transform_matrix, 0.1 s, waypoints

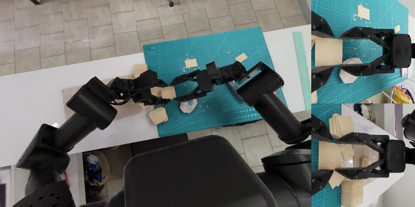R 316 -85 65, -2 87 -49, 100 2 -1, 58. L 317 -52 64, 0 -73 -68, -100 0 1, 58. Camera 159 20 719, 18 -3 -98, -17 -99 0
right matrix: -0.003 1.000 -0.024 0.316 0.492 0.023 0.870 -0.085 0.871 -0.009 -0.492 0.065; gripper: 0.058
left matrix: 0.006 -1.000 -0.003 0.317 -0.679 -0.001 -0.734 -0.052 0.734 0.006 -0.679 0.064; gripper: 0.058

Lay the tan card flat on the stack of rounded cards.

right matrix: -0.006 1.000 -0.025 0.315 0.492 0.024 0.871 -0.093 0.871 -0.007 -0.492 0.070; gripper: 0.084
left matrix: 0.001 -1.000 0.000 0.317 -0.682 -0.001 -0.731 -0.051 0.731 0.001 -0.682 0.064; gripper: 0.054
